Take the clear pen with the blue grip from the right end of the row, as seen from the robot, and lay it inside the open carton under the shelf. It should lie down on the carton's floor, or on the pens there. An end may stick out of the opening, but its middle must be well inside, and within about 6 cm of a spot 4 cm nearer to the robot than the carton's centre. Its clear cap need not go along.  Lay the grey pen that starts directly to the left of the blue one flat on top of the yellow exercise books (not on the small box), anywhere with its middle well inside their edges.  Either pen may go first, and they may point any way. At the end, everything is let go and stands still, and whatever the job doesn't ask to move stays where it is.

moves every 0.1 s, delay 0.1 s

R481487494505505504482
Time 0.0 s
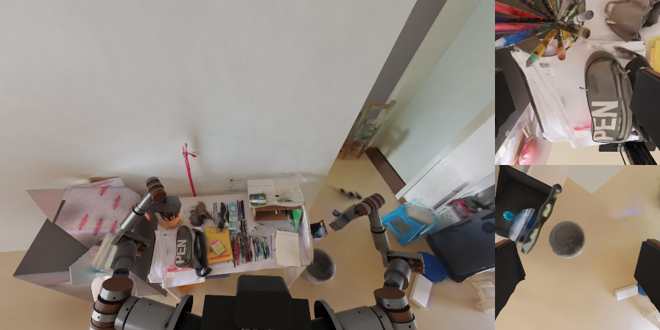C548 R629756379503596528579481558072e670738325 L403757386502600501600499499072e364735344

R460472490511510508482 L497500500
R452467490514510509476e549408514 L497500500
R453466491514510509480e583323508
R462468476511516509474e557307506
R459466470512521513479e518305505
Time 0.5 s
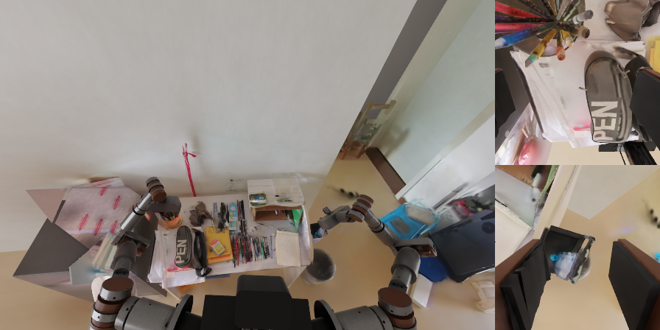C548 R608744379497589546586478547032e674716332 L403757386502600501600498499072e364735343

R458462468514525515493e483300503
R459458470516527515500e449295497
R482465482514522509500e455340489
R505475495511516503500e471392482
R509484504507507499500e488452486
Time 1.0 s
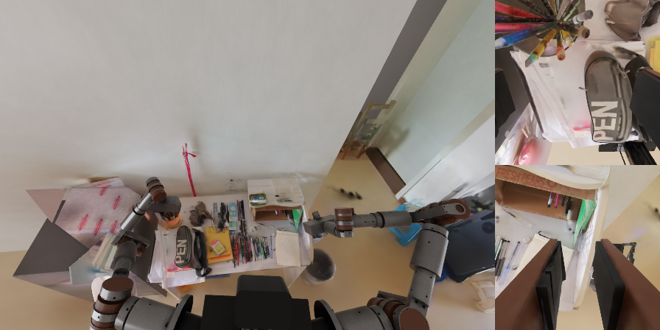C548 R589733369495580560597489522019e668661338 L403757386502600501600498499072e364735343

R500493502
R497498500
R498498500
R498498500
R498498500
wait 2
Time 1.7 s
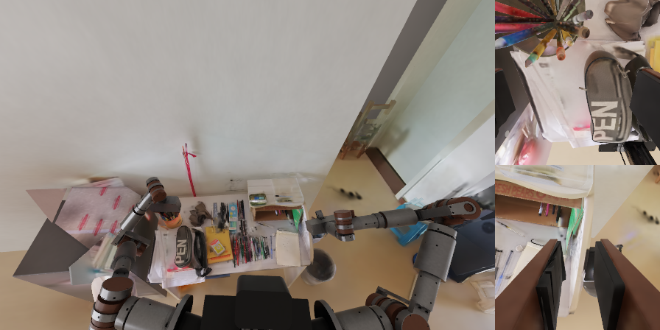C548 R591730370499578563597487518019e664650336 L403757386502600501600498499072e364735343

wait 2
R499504502e496502503
R495515508500503498500e482508515
R490531514501506495500e462517529
R482546516503507494500e445530538
R473557513504507495500e434544540
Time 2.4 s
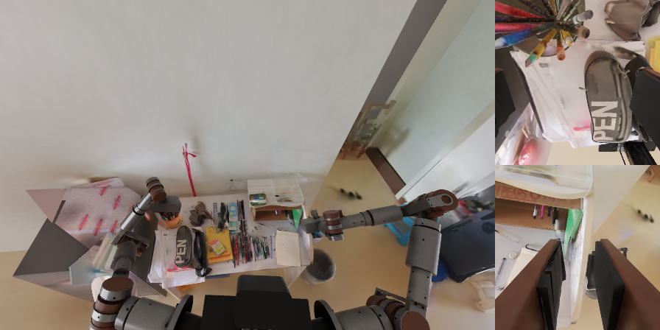C548 R588738375506576565598483511019e653656343 L403757386502600501600498499072e364735343

R462567503505505497500e424559536
R453570491507504500500e421571525
R443571478507502504500e418579513
R439564465507501508500e424579498
R441553457506501510500e433573486
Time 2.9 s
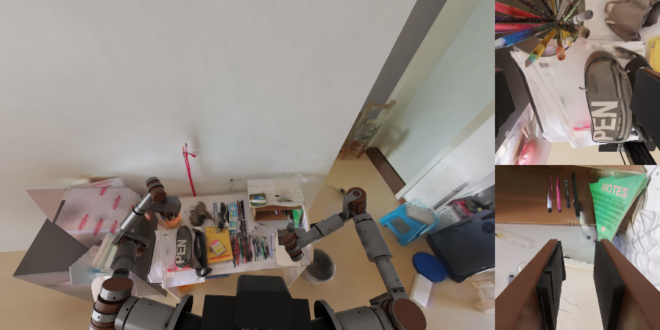C548 R564772374512566574599484498019e615687358 L403757386502600501600498499072e364735343

R448543453504500511500e445562479
R460529461503500510500e460544479
R476517474501500506500e477526486
R491506488e491510494
R498501497
